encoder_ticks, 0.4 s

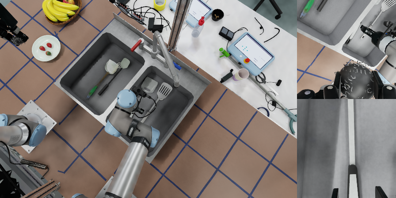R joints 106 -70 104 -123 -90 7, 513 -92 87, -1 0 -100, 16 -99 0, 47. L joints -68 -87 -62 -133 61 -14, 437 264 551, 3 -53 -85, 63 -65 42, 40. Camera 492 -229 976, 13 12 -98, 64 -77 -1
3248,1247,3227,644,1024,2124,47,1275,1055,1339,537,2738,1887,40

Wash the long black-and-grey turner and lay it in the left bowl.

3249,1275,3248,595,1024,2125,46,1275,1055,1339,537,2738,1887,0
